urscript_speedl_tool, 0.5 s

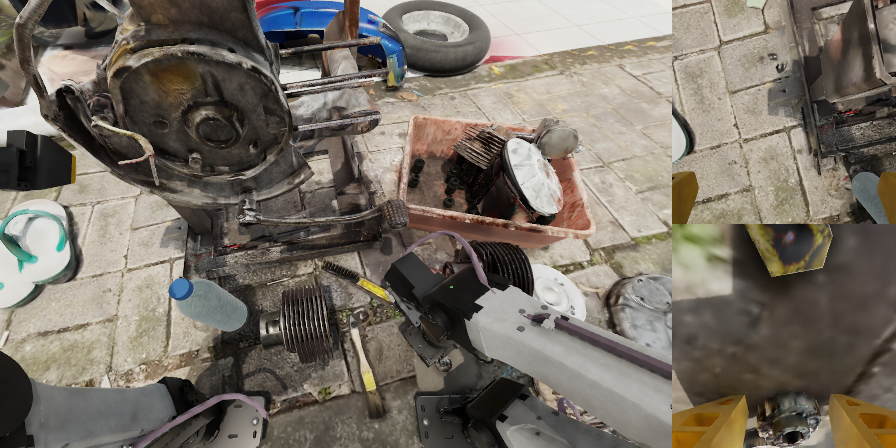R 184 552 76, 21 98 0, 80 -17 57, 41. L -390 252 229, 2 88 48, 100 -2 -2, 94. Camera 565, -1 86 51, 100 1 0

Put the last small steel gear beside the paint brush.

speedl(in_tool([-0.012, 0.010, -0.060, 0.03, 0.02, 0.04]), a=5) # right
rq_move(142) # right
speedl(in_tool([0.000, 0.000, 0.000, 0.00, 0.00, 0.00]), a=5) # left
rq_move(0) # left
